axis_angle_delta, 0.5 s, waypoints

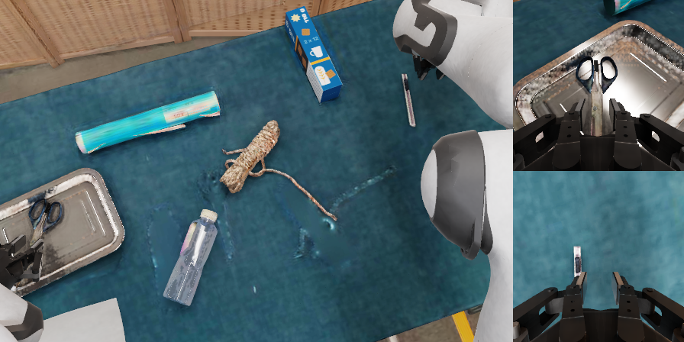R 621 -479 68, 4 1 -100, -17 -98 -2, 31. L 453 387 34, 61 -29 -74, -43 -90 0, 28. Camera 169 3 995, 33 -8 -94, -23 -97 0

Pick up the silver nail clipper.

right position: 0.1 3.6 -1.6; rotation: -0.39 0.92 -0.09 2.4; gripper: 3.5
left gripper: 2.8
